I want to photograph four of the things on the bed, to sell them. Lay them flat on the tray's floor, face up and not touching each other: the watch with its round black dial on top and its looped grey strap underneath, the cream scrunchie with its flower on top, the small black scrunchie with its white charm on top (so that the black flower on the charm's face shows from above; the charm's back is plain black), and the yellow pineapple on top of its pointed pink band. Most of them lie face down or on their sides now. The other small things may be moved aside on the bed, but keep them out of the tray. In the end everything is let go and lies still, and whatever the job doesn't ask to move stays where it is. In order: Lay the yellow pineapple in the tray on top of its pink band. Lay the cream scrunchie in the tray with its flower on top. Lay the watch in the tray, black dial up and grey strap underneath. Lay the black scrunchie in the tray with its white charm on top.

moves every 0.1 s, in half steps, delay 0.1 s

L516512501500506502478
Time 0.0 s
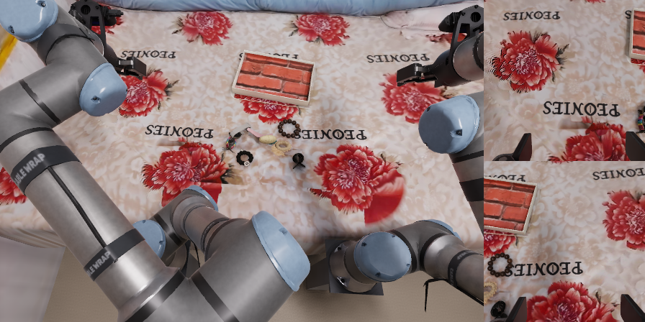C563 R607633369501587549600501495087 L424635377502588548600500497088

L530524500502514504478
L568554502502530508478
L602578503505546514490
L636602503507560516493
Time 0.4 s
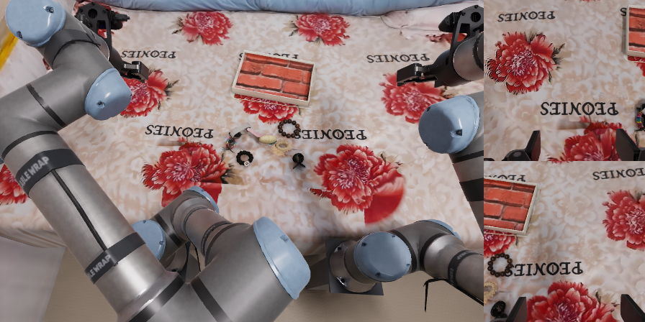C563 R607633369501587549600501495087 L427638377503588548600501492069

L658618504509570520500
L670630503509574520500
L676634501509578522500
L680638500509578522500
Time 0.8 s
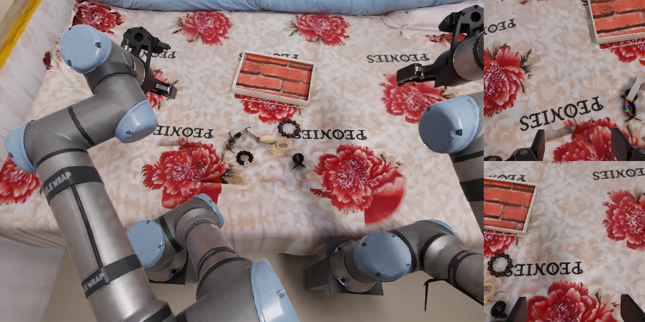C563 R607633369501587549600501495087 L445651378510587549593509465066

L682638500509580522500
L682640500509580522500
L682640500509580522500
L682640498509580522500
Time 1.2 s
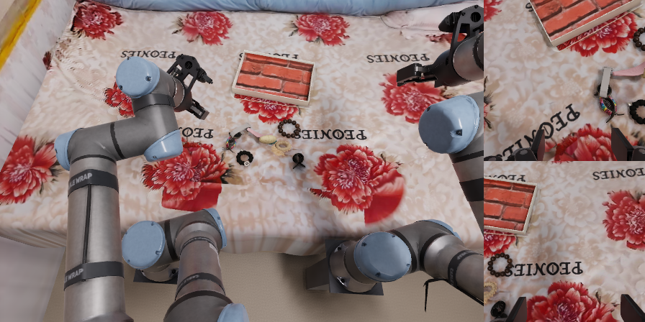C563 R607633369501587549600501495087 L466668378518586548576519437066

L684642498509580524500
L684642498509580524500
L684642498509580524500
L678638497509578522500
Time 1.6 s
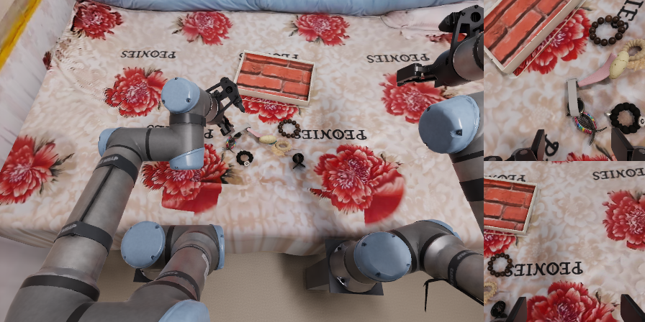C563 R607633369501587549600501495087 L488685379526586544549527417066

L674634497509576522500
L646614496507564518500
L618592498505552514500
L580560500505534510500
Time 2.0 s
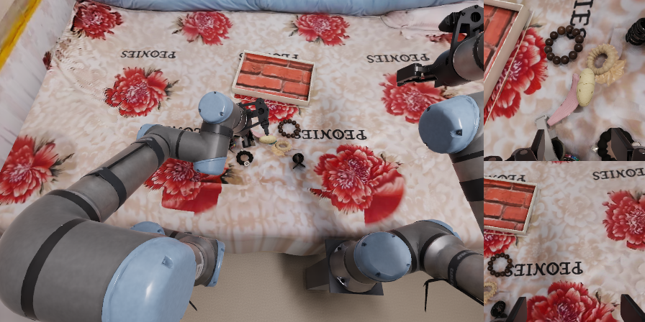C563 R607633369501587549600501495087 L509700379531587538519533408066

L550536499502522506500
L526518501502512502500
L514508501
L506502502
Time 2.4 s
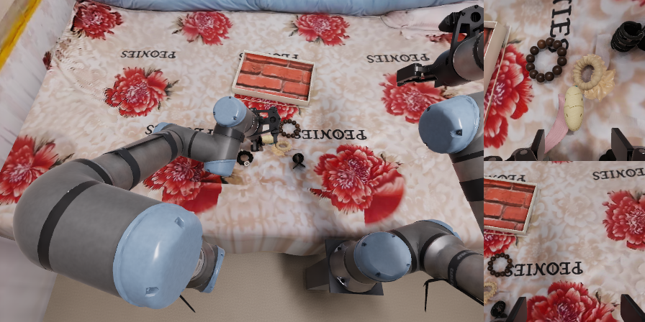C563 R607633369501587549600501495087 L516706378532588535507535406066

L504500502
hold
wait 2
L506514506
L511528511
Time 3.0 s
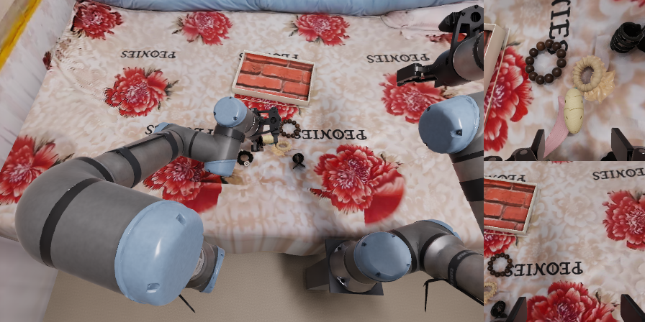C563 R607633369501587549600501495087 L517707379533588535506535406066

L523560523
L532588532500498502500
L536600538
L538602540
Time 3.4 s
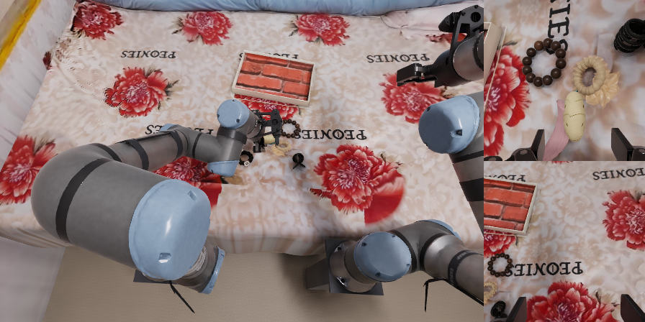C563 R607633369501587549600501495087 L519713381533588535506535406066

L530584532
L523564525
L515540515
L509522510
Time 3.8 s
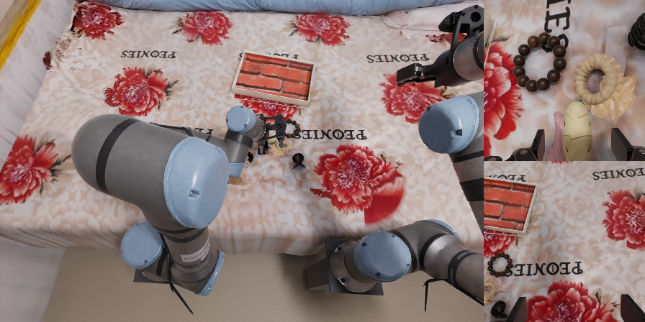C563 R607633369501587549600501495087 L523723385532588535506535407066

L504510504502500500460
L502504502502500500460
L500502500500500500460
hold
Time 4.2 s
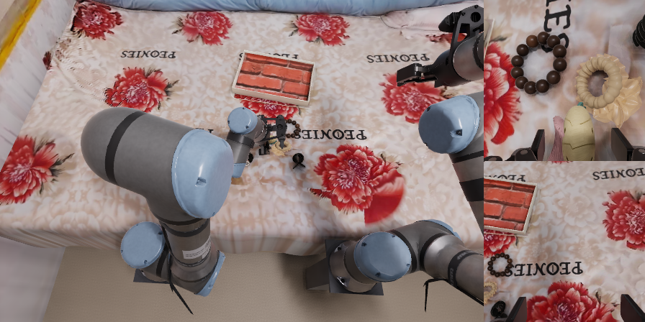C563 R607633369501587549600501495087 L524725386532588536506536407059

L498502498500500500460
L498502498500500500468
L498502498500500500469
L498502498500500500469
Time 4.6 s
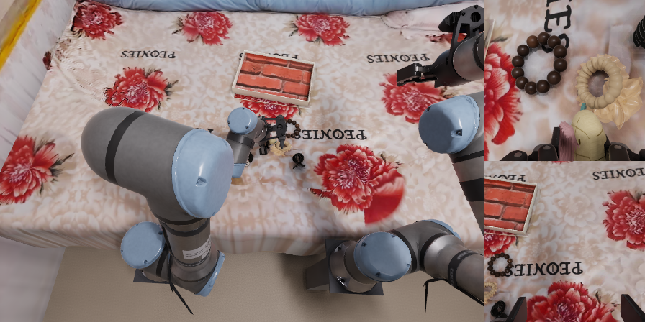C563 R607633369501587549600501495087 L524725386532588536506536407037

L498502498500500500469
hold
R492512508494504508500 L500492498
R483526517489508515500 L500482500
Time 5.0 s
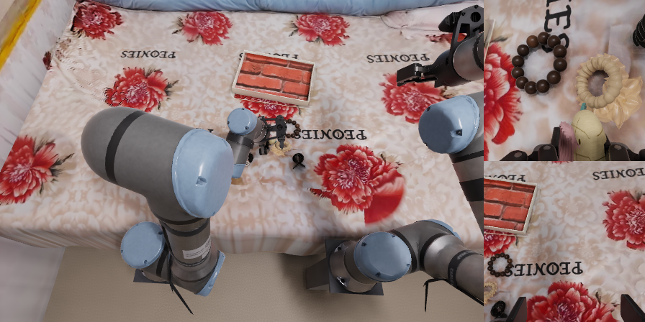C563 R607633369501587549600501495087 L524725386532588536506536407037

R460558540476518535500 L502458500498498498490
R441584561465528552500 L504434504496498498490
R424610580456536568500 L519422515487488483490
R413628593448542579500 L531418524478480471490
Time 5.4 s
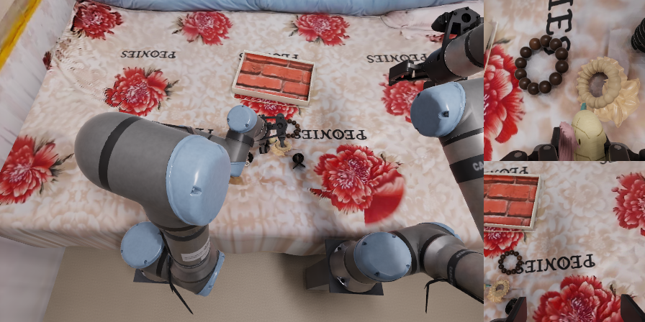C563 R603639373493591541599513489087 L524721386532588535507535407036

R405638601442546585500 L550426539463466450490
R401642605441548589500 L567434553450454435490
R402644607439548591500 L579442562442446423490
R400644609439548591500 L586448570435442415490
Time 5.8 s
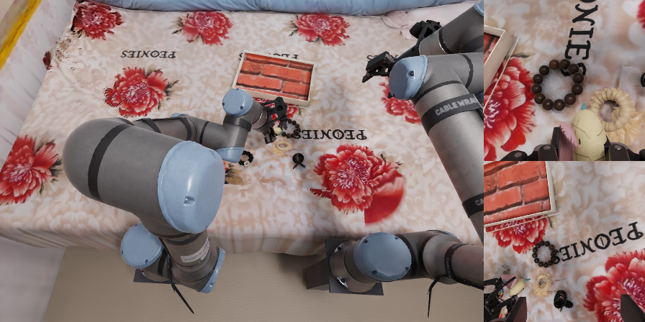C563 R591656385467592523585539465087 L529713390544585528523520405037

R400644609439548591500 L588450573433440413490
R402644609439548591500 L590450575431440412490
R403642605439548589500 L588450573433442411490
R407638603441546589500 L586452572433442413490
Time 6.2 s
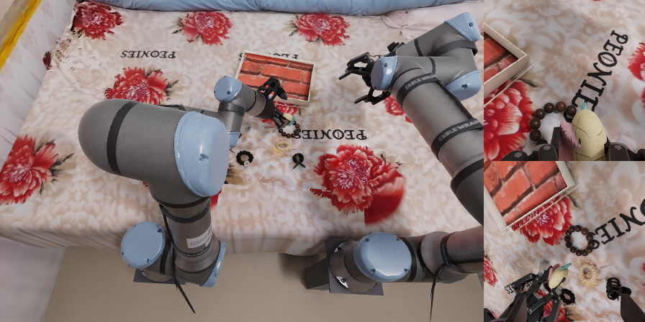C563 R579673398437577511557555438087 L540707398567571521547481414037

R422616586450538575500 L580456568438446417490
R438594569459530560500 L576458564440450421490
R460562544472520540500 L569462558444454429490
R477538525483512525500 L563466553448458435490
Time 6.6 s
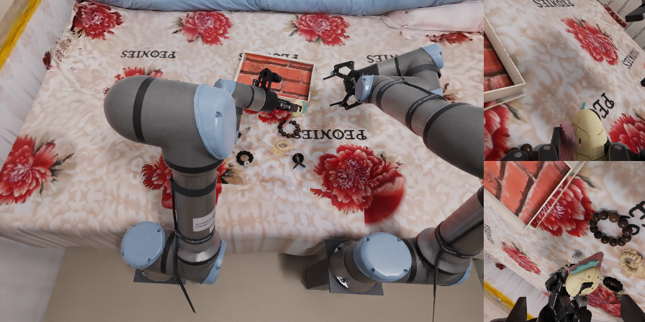C563 R569688410417556509527553419087 L550702407583550523552443436037

R489520513491506513500 L552472541459466446490
R494510506496504506500 L542478530468474458490
R498506502 L529486518478484471490
L519492511487490483490
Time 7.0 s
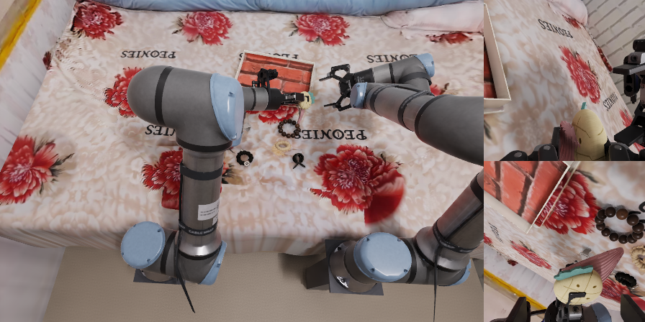C563 R566691412414550509520550416087 L556698412589534529544422456037

L510496505493494490490
L506496504
L504498502
hold
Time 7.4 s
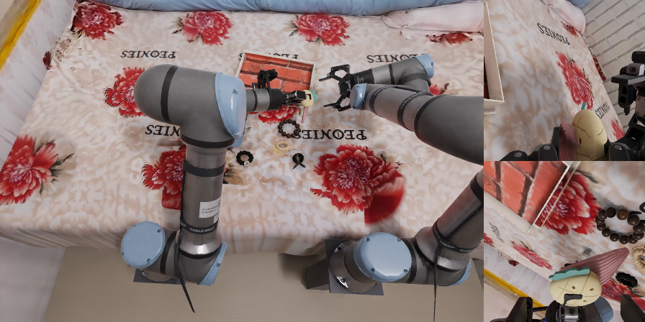C563 R566691412414549510519550416087 L558698413590531531541418460037

hold
hold
hold
R492502498496504500500
R484504495494508498500
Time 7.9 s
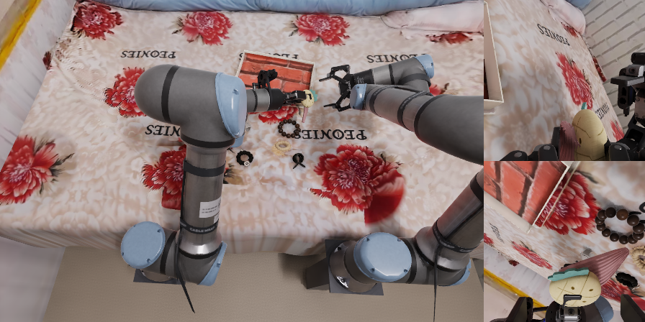C563 R566691412414549510519550416087 L558698413590530531541418461037

R464512494492512496500
R446520493490516495500
R438524495492514496500
R432530500494512496500
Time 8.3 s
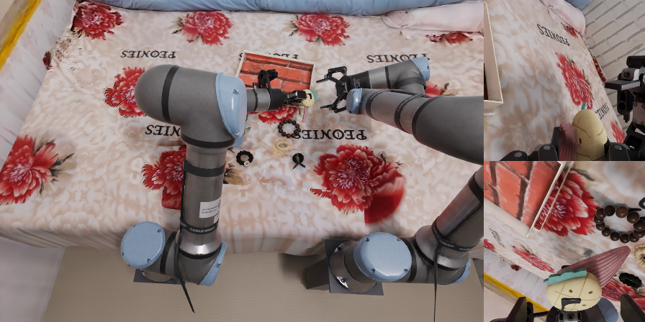C563 R563693411415551512516547413087 L558697413590530531541418461037

R444526501496508498500
R454524502
R470516502
R482510501
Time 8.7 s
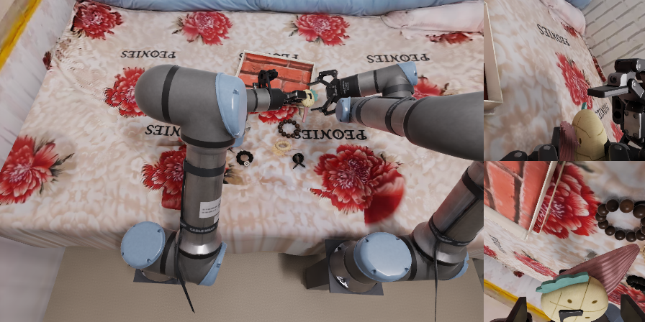C563 R556696411416552515512545412087 L558698413590530531541418461037

R490506501500500500460
R496502500500500500460
R498500500500500500460
hold
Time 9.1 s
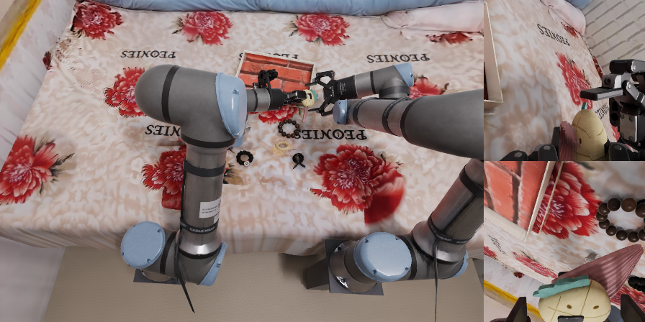C563 R554697412416552515512545412082 L558698413590530531541418461037

R500500500500500500463
R500500500500500500478
R500500500500500500486
R500500500500500500486
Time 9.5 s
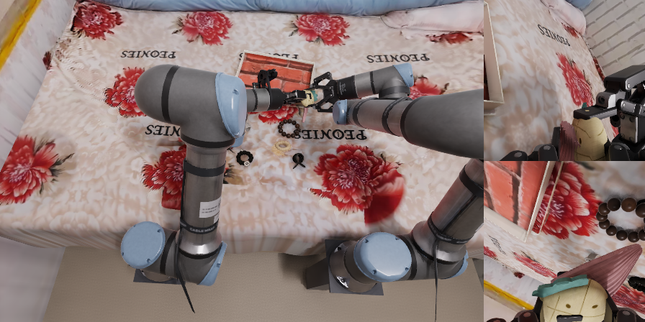C563 R554697412416552515512545412054 L558698414590530531541418461037

R500500500500500500486 L500498498500502500524
L500498498500502500524
R504500502 L488494493500502500524
R508500504 L473490489500502500524
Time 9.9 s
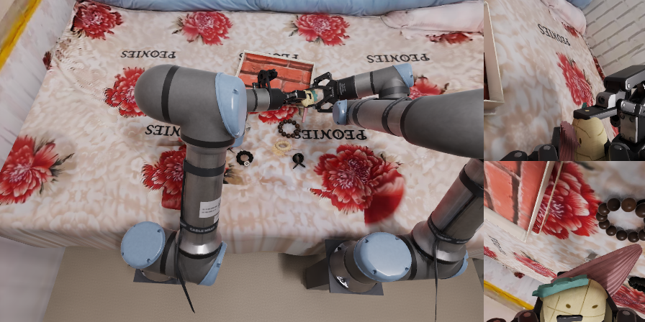C563 R554697411416552515512545411054 L558698414590530531541418461040

R517504509502500496490 L444486471502500508518
R525508517502500494490 L419484454505500514500
R518512539499498474490 L403506415512500539500
R507516560498498456490 L398528381519502563500
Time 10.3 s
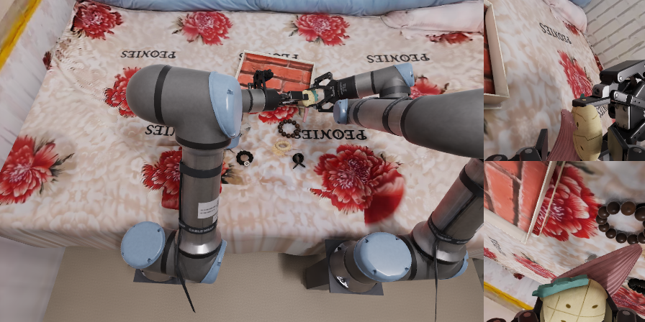C563 R556698412416553515512545412054 L552697411589533530543419460060

R489524591494498430490 L396556345527504591522
R470526612493498408490 L396578319532504610522
R459534628492496392490 L399592303532506620521
R453540639492496382490 L399596299535506624521
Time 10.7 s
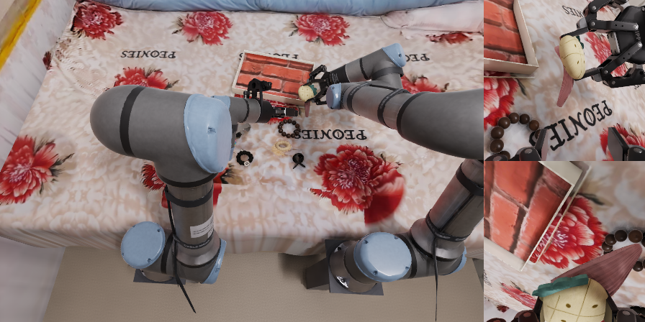C563 R555702422432572513524538411054 L541702395575557535566442453067

R450550643492496378490 L413582328530506607507
R450556643491496374490 L427564362525506587500
R451566637494496380490 L449538409517504559500
R453574631494496384490 L467522446510502536500
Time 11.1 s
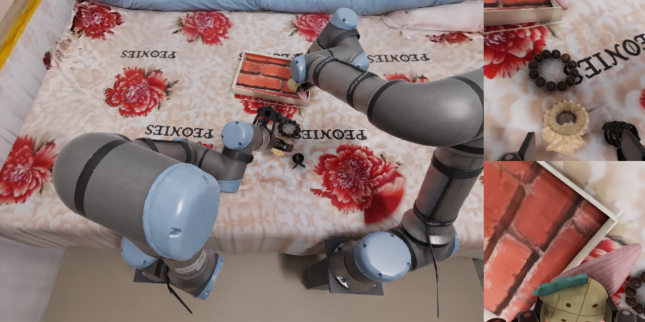C563 R549709439476597508539518410054 L531712373544580542583483447082

R461580604495496408490 L482510471505502520500
R470584580496496430490 L491504486503500510500
R481574551498496456490 L496500494
R490562529499498474490 L498498496
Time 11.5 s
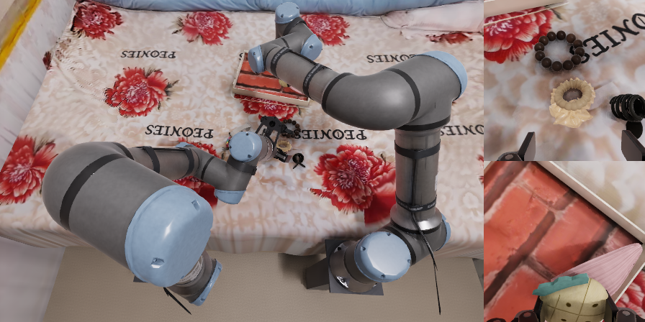C563 R544719453516599506543498410054 L528715368535583544584494446082

R495542514499498486490
R498524506500500494490
R498512502
R500504502
